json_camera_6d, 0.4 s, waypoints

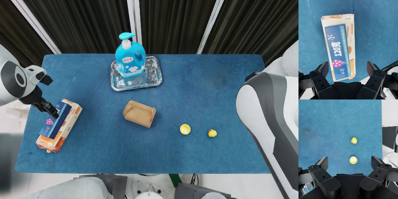R 291 21 574, 1 34 94, -10 93 -34, 85. L -404 53 756, 12 59 80, 87 32 -37, 76. Camera 863, -1 -36 -93
{"right": {"position": [0.291, 0.021, 0.574], "rotation": [0.994, 0.096, -0.043, -0.105, 0.934, -0.342], "gripper": 0.085}, "left": {"position": [-0.404, 0.053, 0.756], "rotation": [0.475, -0.743, 0.472, 0.872, 0.323, -0.369], "gripper": 0.076}}

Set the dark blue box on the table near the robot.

{"right": {"position": [0.291, 0.021, 0.574], "rotation": [0.994, 0.096, -0.043, -0.105, 0.934, -0.342], "gripper": 0.085}, "left": {"position": [-0.409, 0.063, 0.788], "rotation": [0.404, -0.760, 0.509, 0.903, 0.241, -0.357], "gripper": 0.076}}
